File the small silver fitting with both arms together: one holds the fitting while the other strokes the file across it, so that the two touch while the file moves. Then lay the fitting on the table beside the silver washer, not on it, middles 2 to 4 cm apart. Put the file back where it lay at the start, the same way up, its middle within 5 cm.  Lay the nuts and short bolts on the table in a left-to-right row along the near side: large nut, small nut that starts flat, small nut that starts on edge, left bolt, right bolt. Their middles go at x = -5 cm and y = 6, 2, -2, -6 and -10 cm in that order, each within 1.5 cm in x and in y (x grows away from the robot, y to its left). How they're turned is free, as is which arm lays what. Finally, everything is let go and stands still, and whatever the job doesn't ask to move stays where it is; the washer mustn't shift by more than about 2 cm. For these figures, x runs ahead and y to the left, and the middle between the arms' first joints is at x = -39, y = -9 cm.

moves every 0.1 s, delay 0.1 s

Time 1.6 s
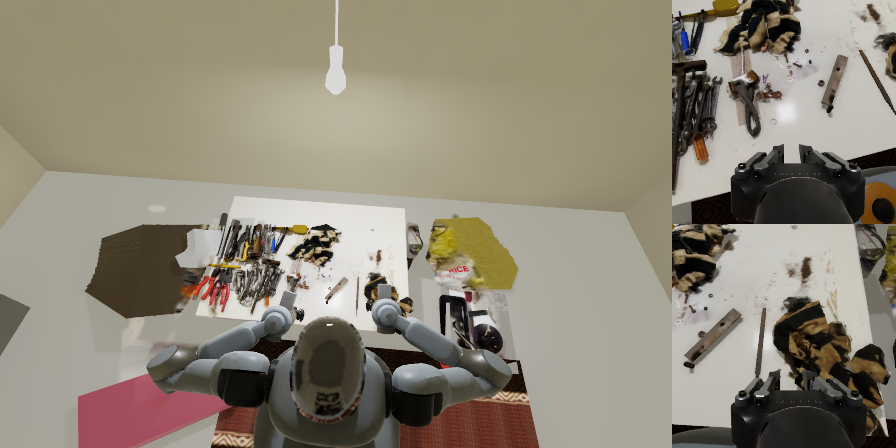C556 R541823370500590544600503495029e618772294 L468824362515589543595500468021e375775298

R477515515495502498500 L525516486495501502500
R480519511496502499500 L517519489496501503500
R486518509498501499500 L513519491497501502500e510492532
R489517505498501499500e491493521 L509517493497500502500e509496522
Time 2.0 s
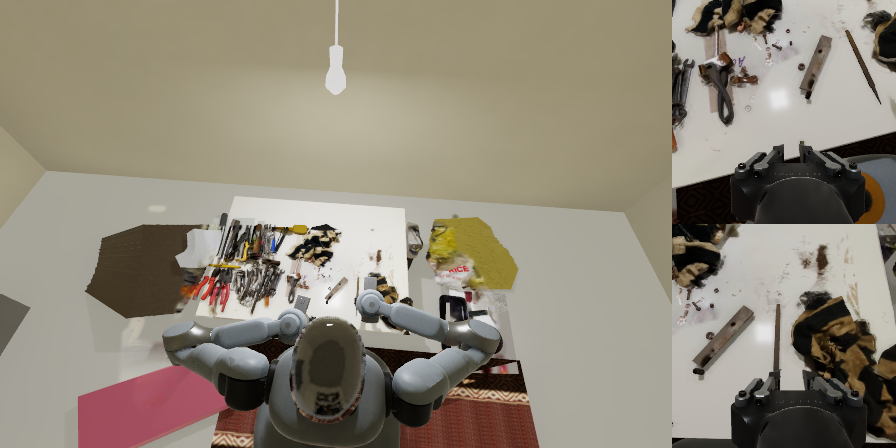C556 R532830375502592538600501493029e614765314 L478830356513592537595500468021e379773316

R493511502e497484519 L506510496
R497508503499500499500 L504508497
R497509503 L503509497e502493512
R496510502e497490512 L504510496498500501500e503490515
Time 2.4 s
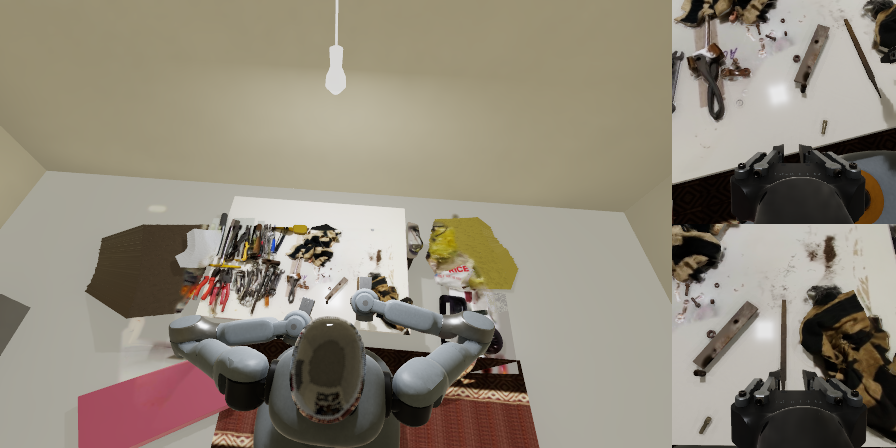C556 R529835376503593536600500492029e612762320 L480835354512593535595500468021e382773321

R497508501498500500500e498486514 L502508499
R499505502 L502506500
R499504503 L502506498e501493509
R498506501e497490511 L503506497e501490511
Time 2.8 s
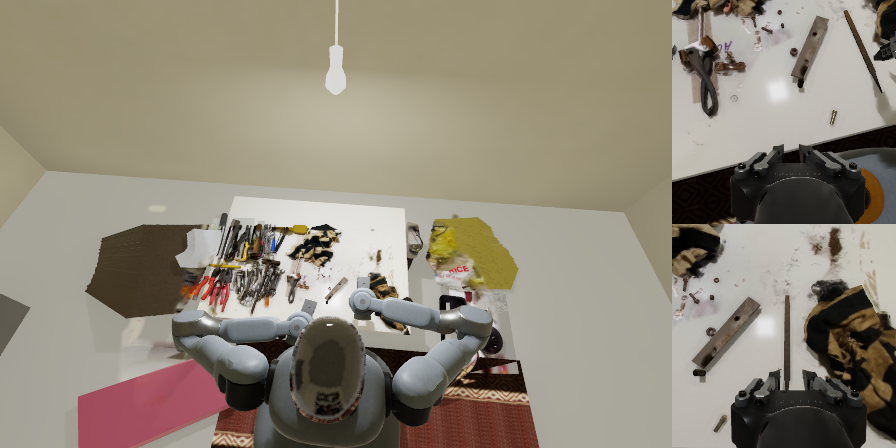C556 R528838376503594534600500492029e611759324 L481838354511594534595501468021e383771325

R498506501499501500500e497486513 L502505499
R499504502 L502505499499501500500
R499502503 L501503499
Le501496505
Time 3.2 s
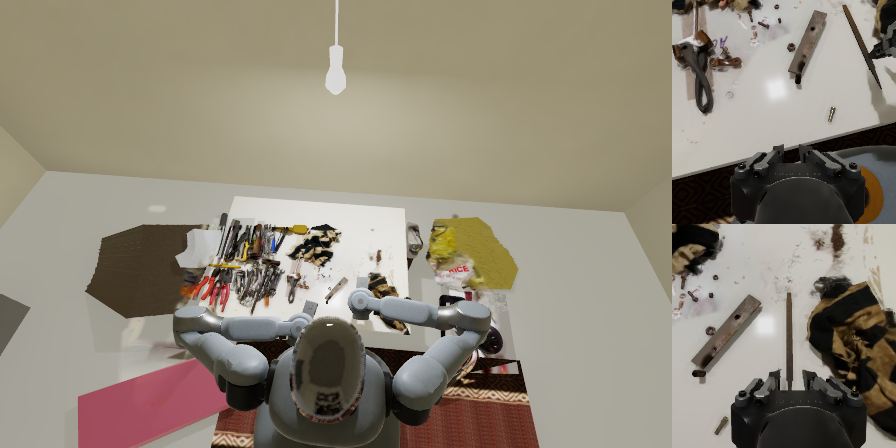C556 R527840376503594533600500491029e610757326 L482839353511594533594501467021e383769327

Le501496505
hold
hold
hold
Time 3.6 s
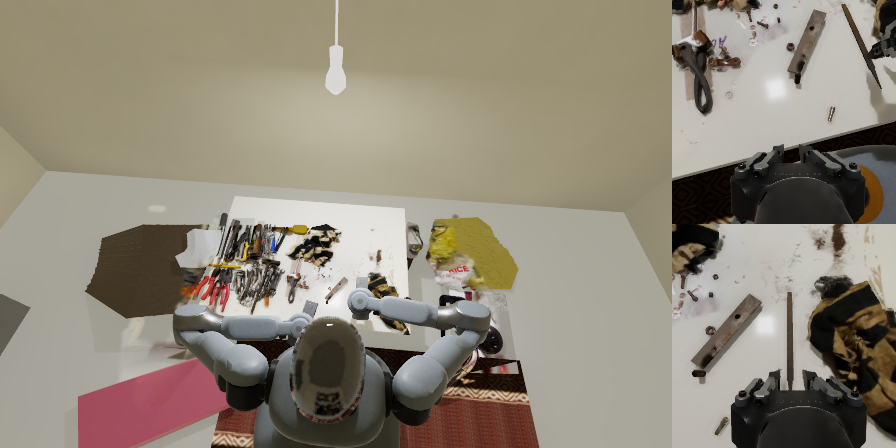C556 R527840376503594533600500491029e610757327 L482840353511594533594501467021e384768329

L512498503500506500500
L524496506500512500500
L519496506500509500500
L516498506500508500500e510487521
L518499505501510500500e511483525
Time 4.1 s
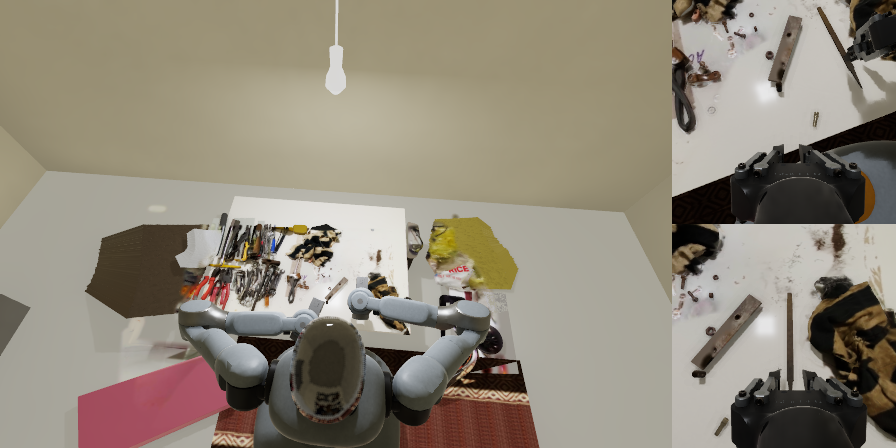C556 R527840376503594534600500491029e610757327 L489839354515594530590500456021e387768333

L518498507501511501500
L510500504500506501500
L508501504501504500500
L509502502500505500500e507483516
